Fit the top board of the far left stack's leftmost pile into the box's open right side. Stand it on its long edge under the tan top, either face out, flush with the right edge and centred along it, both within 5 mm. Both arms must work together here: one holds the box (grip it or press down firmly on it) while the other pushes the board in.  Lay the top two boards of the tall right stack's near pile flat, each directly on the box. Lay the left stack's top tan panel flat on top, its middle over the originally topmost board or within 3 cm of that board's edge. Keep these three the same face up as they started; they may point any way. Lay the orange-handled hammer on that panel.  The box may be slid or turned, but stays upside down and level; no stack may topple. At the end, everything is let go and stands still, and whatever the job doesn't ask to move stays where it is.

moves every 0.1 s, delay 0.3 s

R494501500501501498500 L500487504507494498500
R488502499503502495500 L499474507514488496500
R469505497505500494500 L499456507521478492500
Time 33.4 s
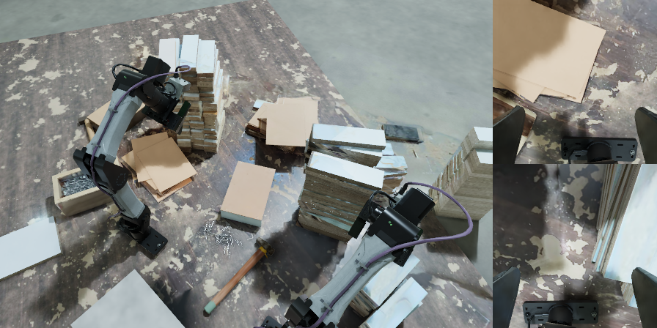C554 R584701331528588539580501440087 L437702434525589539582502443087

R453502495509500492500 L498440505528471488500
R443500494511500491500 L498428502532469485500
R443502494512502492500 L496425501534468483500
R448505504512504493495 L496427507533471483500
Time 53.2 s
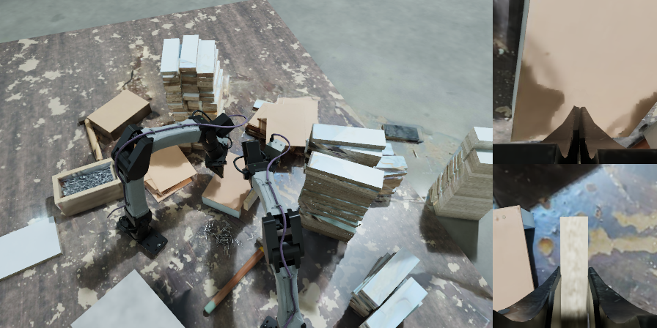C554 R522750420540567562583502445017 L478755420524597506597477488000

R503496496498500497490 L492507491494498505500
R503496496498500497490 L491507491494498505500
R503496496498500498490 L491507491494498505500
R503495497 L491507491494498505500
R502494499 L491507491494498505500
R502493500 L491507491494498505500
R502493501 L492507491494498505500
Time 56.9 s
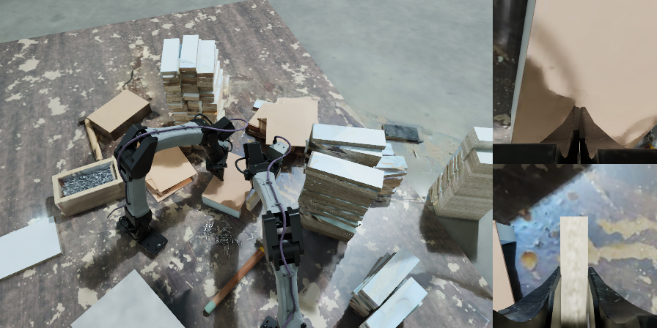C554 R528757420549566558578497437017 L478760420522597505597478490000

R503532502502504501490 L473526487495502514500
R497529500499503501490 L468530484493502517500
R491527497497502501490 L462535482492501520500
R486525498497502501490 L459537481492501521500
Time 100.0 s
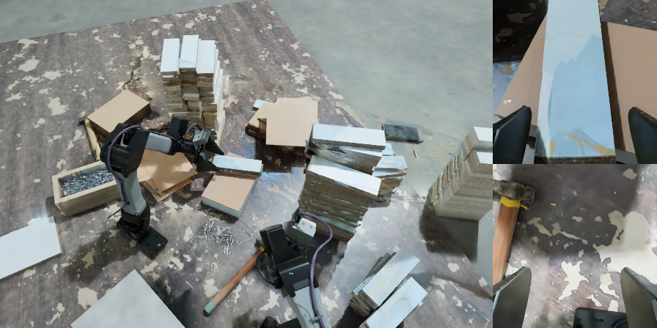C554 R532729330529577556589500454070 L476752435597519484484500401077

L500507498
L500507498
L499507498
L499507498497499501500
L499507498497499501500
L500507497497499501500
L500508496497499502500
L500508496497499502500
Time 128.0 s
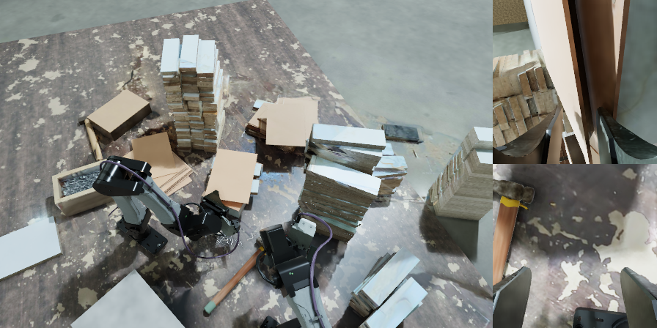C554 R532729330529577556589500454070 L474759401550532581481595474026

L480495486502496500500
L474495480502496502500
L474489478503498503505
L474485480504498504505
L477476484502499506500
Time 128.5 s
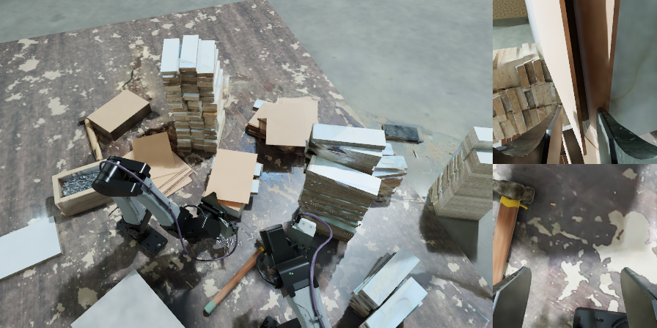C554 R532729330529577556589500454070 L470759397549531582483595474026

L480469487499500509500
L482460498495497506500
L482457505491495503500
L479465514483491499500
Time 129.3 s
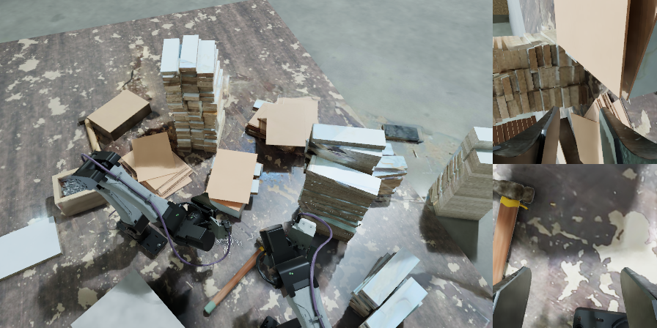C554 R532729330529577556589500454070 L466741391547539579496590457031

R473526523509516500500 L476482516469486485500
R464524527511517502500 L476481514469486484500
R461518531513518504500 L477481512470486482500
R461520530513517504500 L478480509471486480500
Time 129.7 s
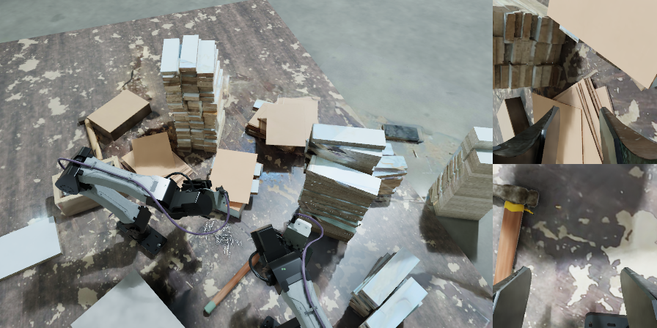C554 R526735332534577555586499449070 L460733400540552575524573436031

R462521527512516503500 L479479507471486478500
R464519524510514502500 L480477505473486477500
R467517523509512502500 L481476504475486476500
R476511518508508501500 L485481503477488478520
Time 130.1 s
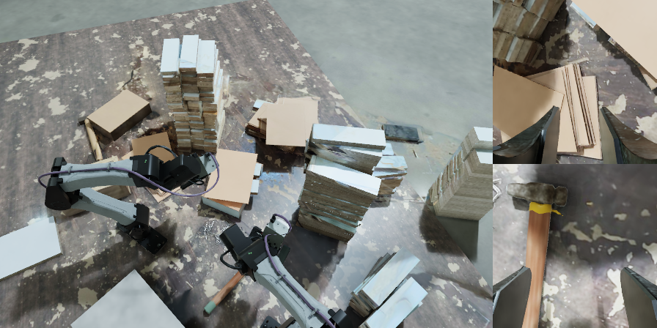C554 R514746339541575552579498439070 L453725408537561570554547430031

R484506513506505500500 L488485504478488480520
R491499509505503500500 L490486502481490482527
R495496507504502500500 L492484501484492483515
R501496501501502499500 L495487497489495487514
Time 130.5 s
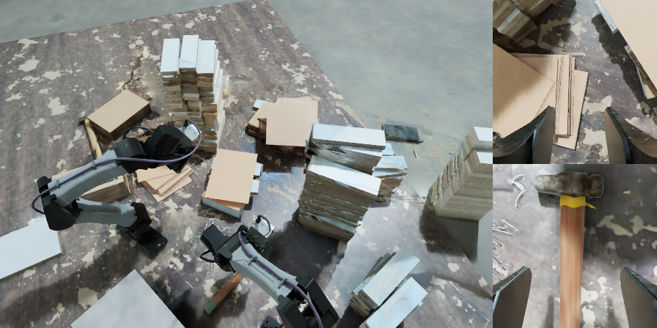C554 R505753343545573551575500433070 L445718416535565568578519441051

R505498495498501498500 L497490496492498490505
R505498495498501497500 L501494492494501494500
R505498495498501497500 L503495490495504495500
R505498495498501497500 L503494492498504497500
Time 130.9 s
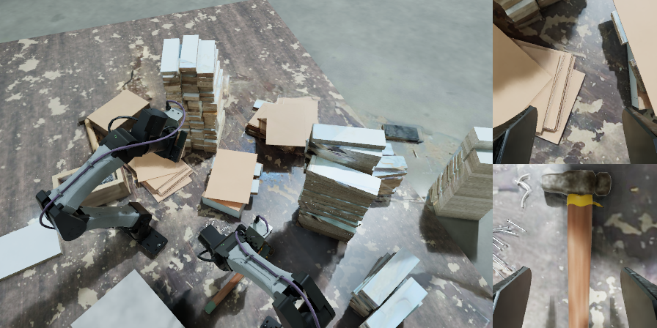C554 R505753344545573551574502433070 L441713420534566567588504452070

R505498495498501497500 L502494493501504497500
R505498495498501497500 L502494493501504498500
R504498496 L503495494500504498500
R502498498 L503496495500504498500
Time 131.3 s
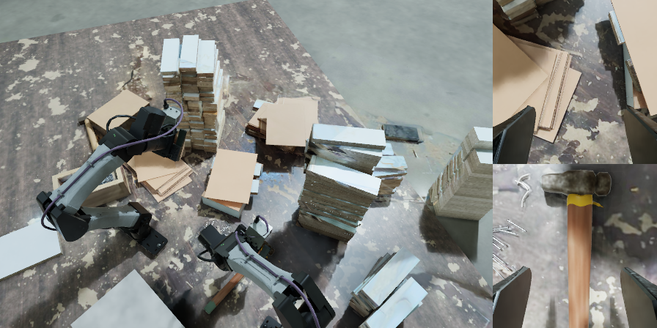C554 R505753343545573551574501432070 L441713420534566566588502452070

L503496495500504498500
L503496494500504498500
L504496494500504498500
L503497494500504498500
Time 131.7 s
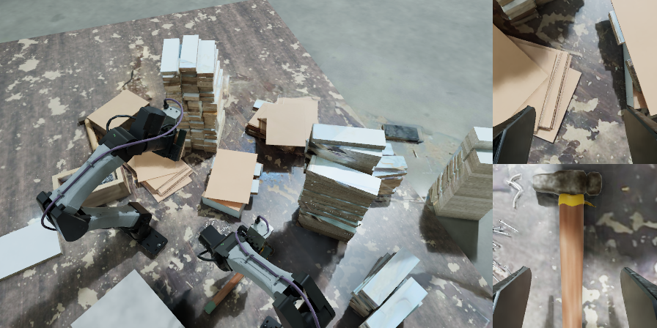C554 R506752342547573549573499432070 L441713420534566566588502452070

L503496495500504498500
L503497495500504498500
L503496494500504498500
L503496494500504498500
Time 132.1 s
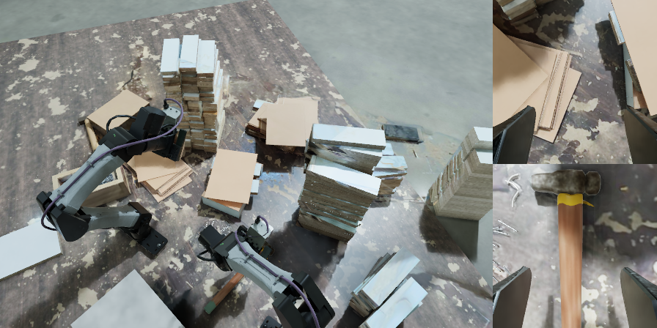C554 R506753342547573549573499432070 L441713420534566566588502452070

L503497494500504498500
L503497495500504498500
R500507503501499499500 L502498497500502499500
R500514507502499498500 L500500500500500500500
R499524510504499499500
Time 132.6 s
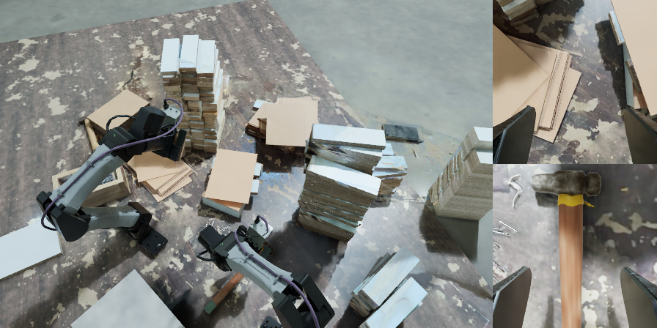C554 R506752342547573549573499432070 L441713420534566566588502452070

R499533511504500500500
R500537508504500500494 L501498498
R500537508503499501494 L501498498
R501532507503499501493 L501499498
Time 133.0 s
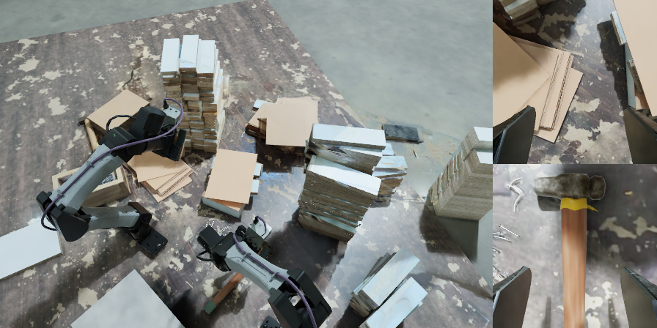C554 R506757344549571550573498432070 L440713420533566567588503453070

R502528506 L501499498
R502524506502499501495 L502499498
R504522505 L502499498
R505520503 L501499498
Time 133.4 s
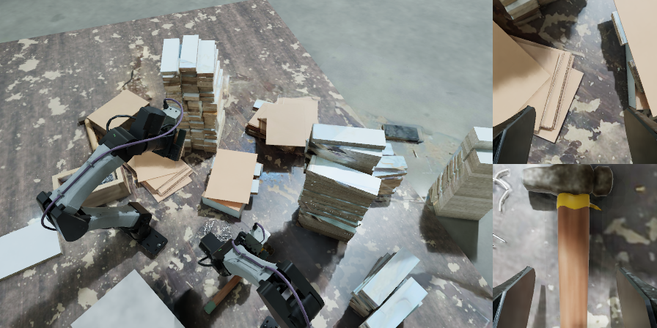C554 R506767344550570551573498432062 L440713420533566567588503453070

R507518502500500500500 L501499498
R507514501 L501499498
R506512501499500499500 L502499498
R506509500499500499460 L502499498
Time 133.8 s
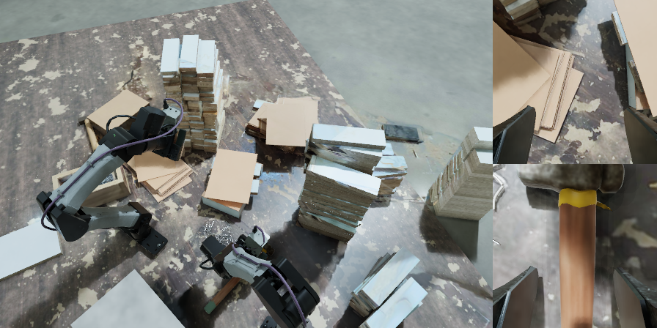C554 R506772345549570552574499433059 L440713420533566567588503453070

R506508499499500499460 L501499498
R506506499499500499460 L501499498
R506505500499500500475 L501499498
R506506499499500500476 L502499498
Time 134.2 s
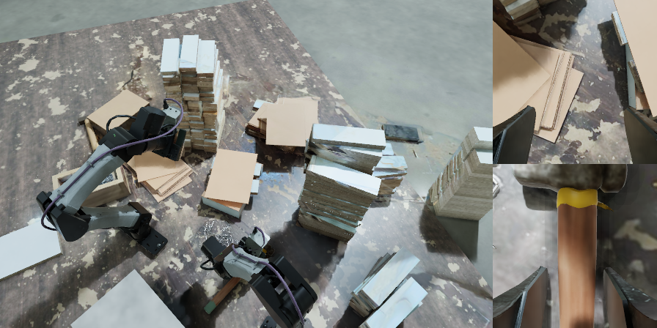C554 R506774345549570552574498432025 L440713420533566567588503453070

R506505500499500500476 L502500498
R505487500502500499490 L501499498
R505469502504501498490 L502499498
R505454499504501497490 L502499498
R506440498503501497477 L501499498
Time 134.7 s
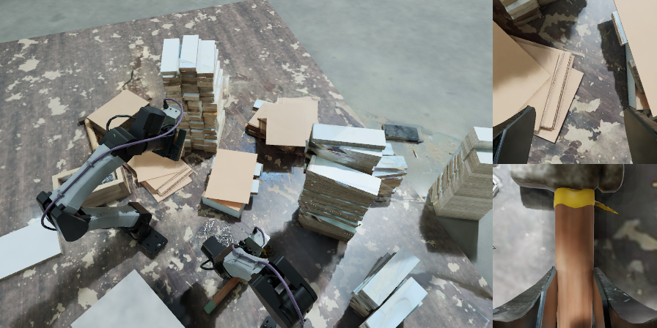C554 R506774345549570552574498432025 L440713420533566567588503453070

R505435500504499498477 L501499498
R508436500502498497477 L502499498
R498449512500494500490 L502500498
R486460525499491504490 L502499498
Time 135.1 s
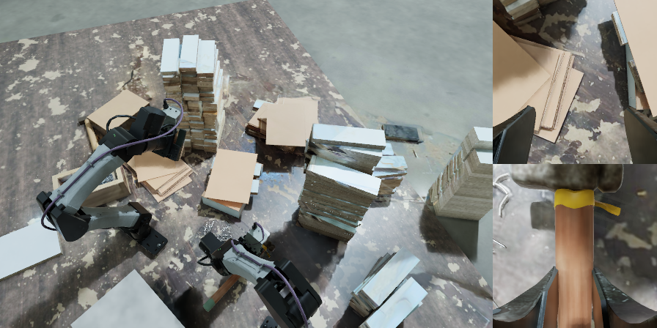C554 R506761346551569552573498432024 L440713420533566567588503453070

R482464543501488505490 L501499498
R482467555502486504490 L502499498
R482471567502483503490 L502499498
R479472575504481503490 L502499498
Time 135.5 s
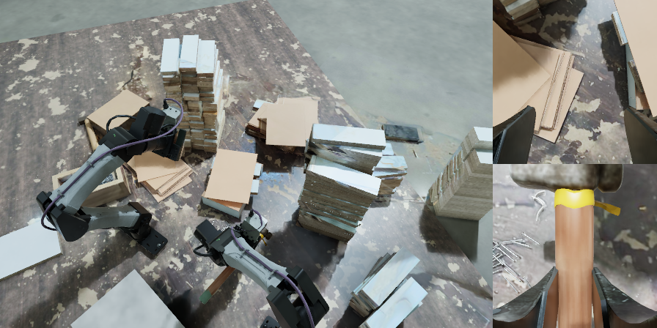C554 R502748351546569556577500436024 L440713420533566567588503453070

R477471580505480504490 L501499498
R477469582507480505490 L501499498
R476471583507479505490 L502499498
R476472583508479505490 L502500498
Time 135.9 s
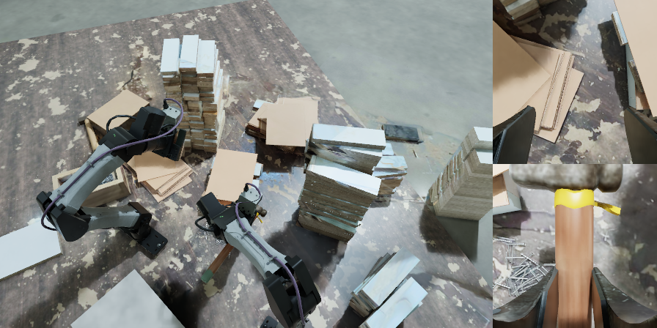C554 R499742370539571559584498446024 L440713420533566567588503453070

R478480578505478503490 L502500498
R480486572502478502490 L502500498
R480488573502478502490 L502500498
R480487574503478503490 L502500498
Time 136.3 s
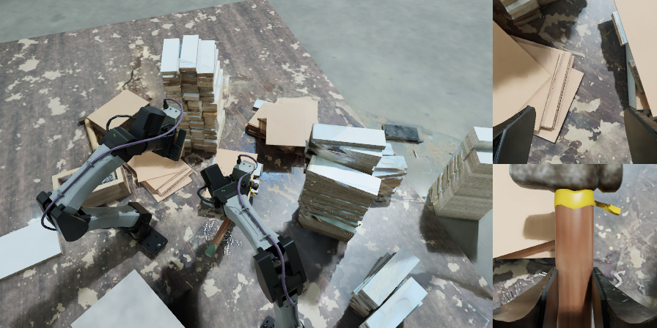C554 R494740392530572563592498460024 L440713420533566567588503453070

R481486570506481504490 L502500499
R483486566508483505490 L502500499
R485492553510487505490 L502500499
R487499545512490506490 L502500499
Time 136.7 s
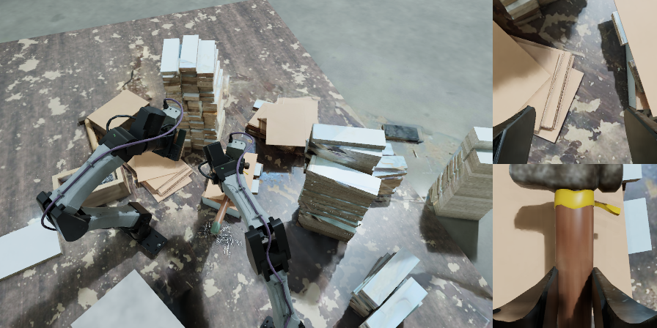C554 R489742414519573566597497475024 L440713420533566567588503453070

R491490529513493506490 L502500499
R491475526517495508490 L502500498
R493473523516496508490 L502500498
R494470521516496508490 L502500499
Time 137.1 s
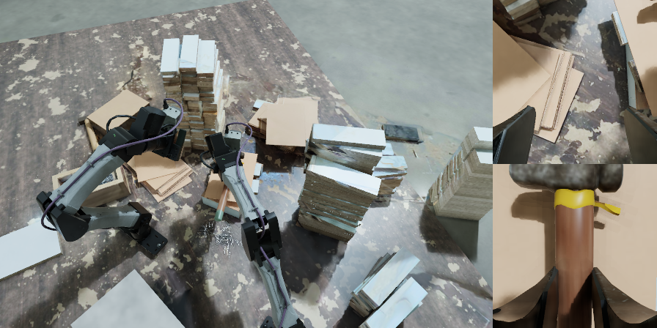C554 R487748424514573567598498482024 L440713420533566567588503453070

R494463521516496508490
R495465518515496508490
R496466516513496507490
R496468515512496507490
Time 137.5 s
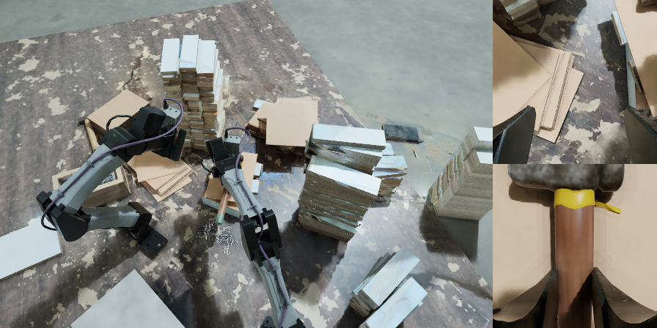C554 R486753425513572568598498482024 L440713420533566567588503453070

R496468515512496507533
R496468515512496507533
R496468515511496506528
R497468514511496506500
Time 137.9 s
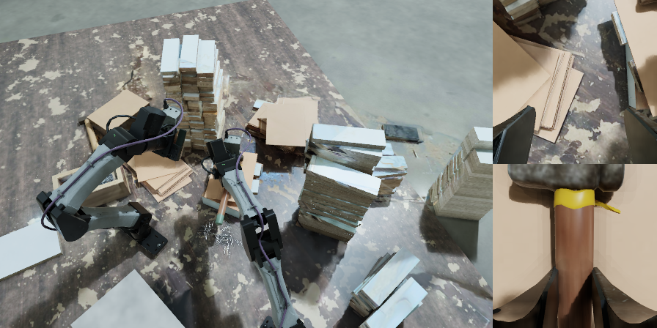C554 R486753425513571569598499482027 L440713420533566567588503453070

R497468514510496506500
R497468513510496506500
R497469513510496506500
R500481501502496504500
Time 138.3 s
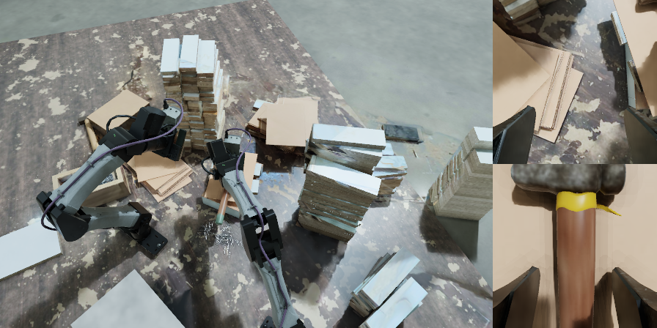C554 R486753426513570570598500482056 L440713420534566567588503453070

R504493489494495501500
R504502489492495500500
R502507493492495501500
R500503499495496502500
R499500503498496503500
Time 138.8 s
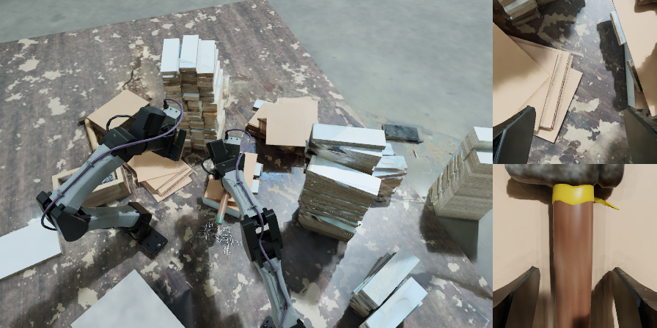C554 R487754423514573567598497483056 L440713420534566567588502453070

R499501506499496503500
R498502506500496503500
R498502508500496503500
R498503508501496503500
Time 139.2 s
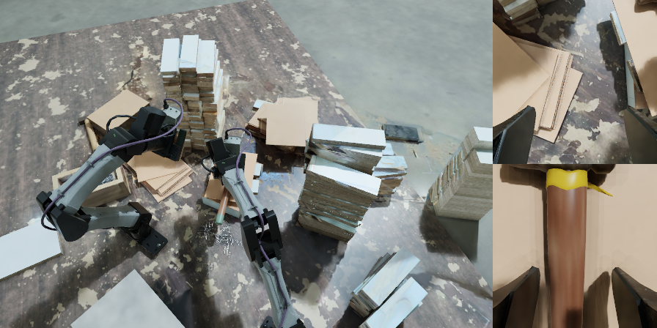C554 R487753421514576564599496484056 L440713420534566567588502453070

R497498509503497503500
R496493510505498504500
R496494510505498504500
R497494510505498504500
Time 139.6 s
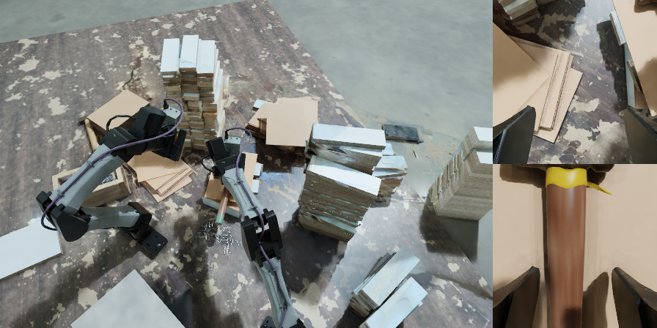C554 R487752421514576564599496484056 L440713420534566567588502453070

R497494510505498503500
R498494510505498503500
R498494510505499503500
R499494511505499504500
R499494511505499504500
R499494510505499503500
R498494510505498503500
R498494510505499503500
R499494511505499503500
R499494511505499503500
R500494511505499503500
R500482505505500503500
R500470499505501502500
R499460496507501503500
R496450495509501504500
R499443486511497507500
R505441477511494509500
R515450462510493509500
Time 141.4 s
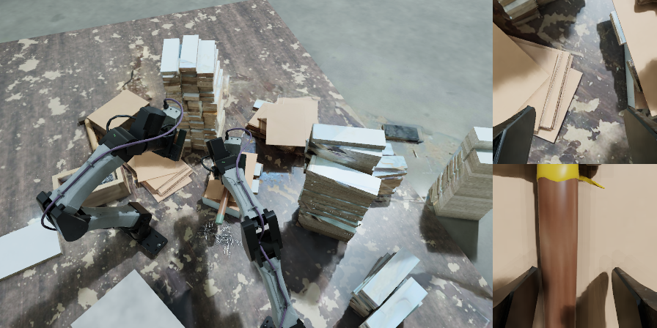C554 R488751419516576563598494482056 L440713420534566567588502453070

R518456460512493509500
R520466455511493508505
R522471455511493507505
R524473455510493507505
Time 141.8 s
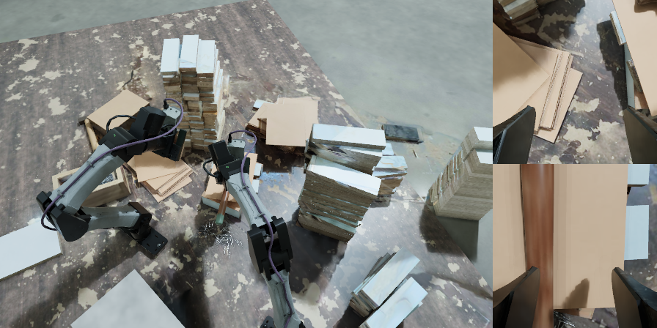C554 R493741404514576563599495485056 L440713420534566567588502453070

R524474454510493507500
R525478448506493506500
R527485441503493504500
R526488440502493504505
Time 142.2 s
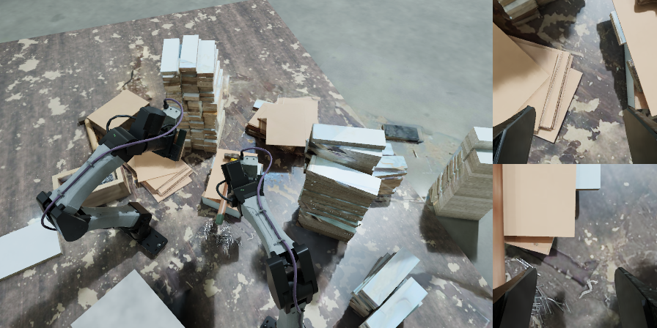C554 R504737383512576564599496487062 L440713420534566567588502453070

R527491437500492503505
R526492439500492503505
R525492439501492503500
R521494446502492504500
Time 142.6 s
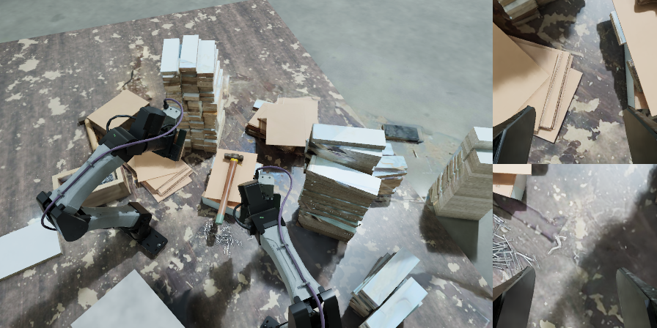C554 R514733363509575566599497489066 L440713420534566567588502453070

R517495453502493504500
R510497469502494504500
R505499481502494503500
R499502492502494503500
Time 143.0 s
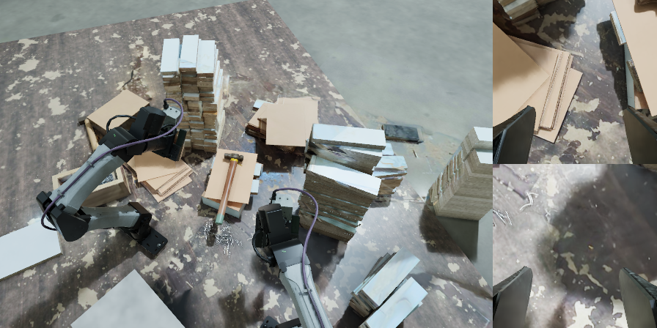C554 R524728345508573568599499490068 L440713420534566567588502453070

R496503498502494503500
R495500501502496502500
R496497503502498501500
R496497504
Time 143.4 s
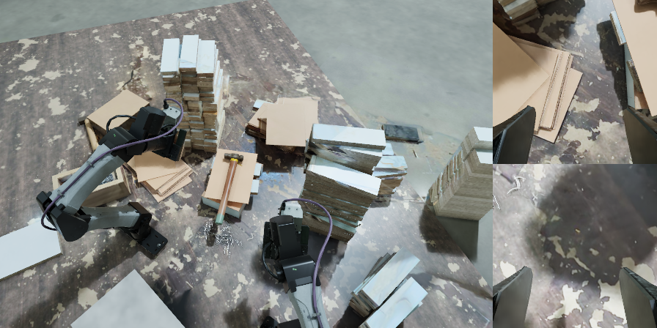C554 R527727340508573568600499490068 L440713420534566567588502453070

R496496505503499502500
R496494506504499502500
R496493506505499502500
R495492507505498503500
